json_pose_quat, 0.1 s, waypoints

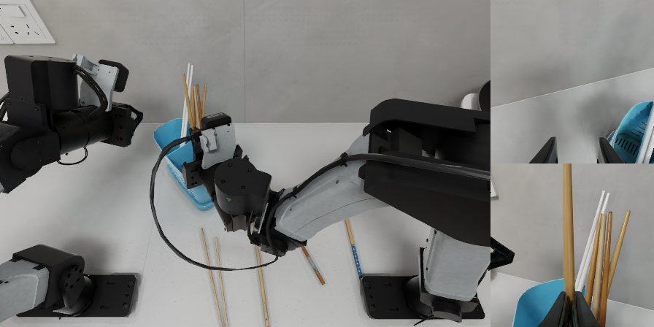R 251 100 181, 88 48 3, 48 -87 -14, 6. L 297 230 186, 79 -20 -58, -26 -97 -1, 28. Camera -81 1 572, 56 1 -83, 1 -100 -1
{"right": {"position": [0.251, 0.100, 0.181], "rotation": [0.225, -0.687, -0.124, -0.680], "gripper": 0.006}, "left": {"position": [0.297, 0.230, 0.186], "rotation": [0.056, 0.882, -0.116, 0.452], "gripper": 0.028}}

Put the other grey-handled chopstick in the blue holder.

{"right": {"rotation": [0.227, -0.688, -0.122, -0.678], "gripper": 0.023}, "left": {"position": [0.296, 0.231, 0.186], "rotation": [0.058, 0.882, -0.120, 0.452]}}
